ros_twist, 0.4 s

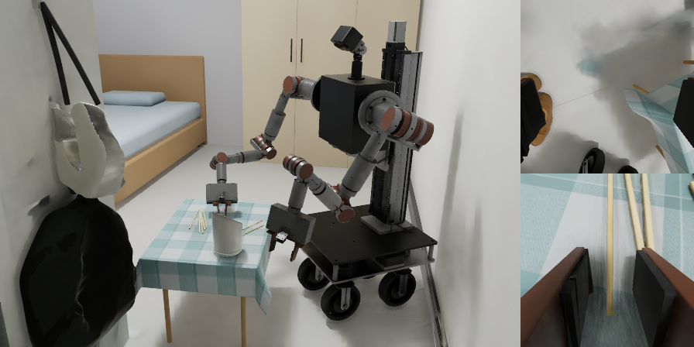R 494 -184 23, 19 65 -74, 96 -27 1, 24. L 460 444 160, 24 0 -97, 60 -78 15, 72. Camera 988 1678 923, -32 -88 -34, -94 34 0

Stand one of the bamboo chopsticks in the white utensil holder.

right_twist: {linear: {x: 0.002, y: 0.000, z: -0.007}, angular: {x: 0.00, y: 0.00, z: 0.00}}
right_gripper: {position: 0.023}
left_twist: {linear: {x: 0.000, y: 0.000, z: 0.000}, angular: {x: 0.00, y: 0.00, z: 0.00}}
left_gripper: {position: 0.072}
